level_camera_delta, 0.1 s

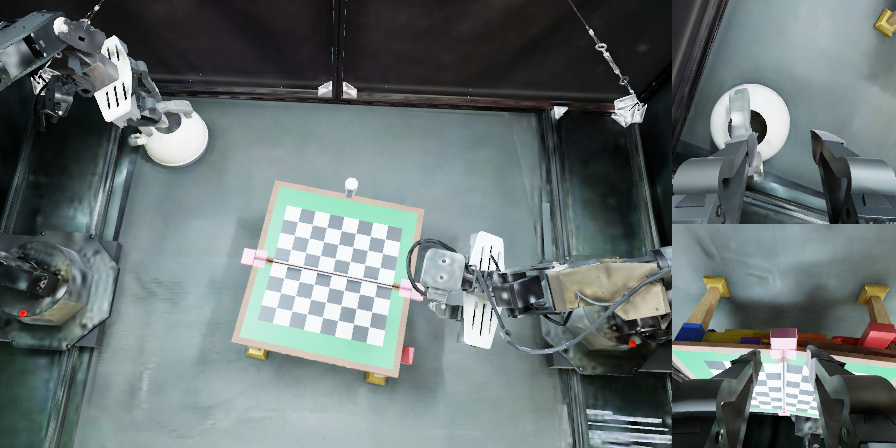R 162 765 173, -48 86 18, -20 9 -97, 34. L -285 757 480, 32 95 3, 31 -8 -95, 44. Camera 924, 1 94 35, 100 -1 0

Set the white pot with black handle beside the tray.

R500500500500500500501 L491497512502495503501
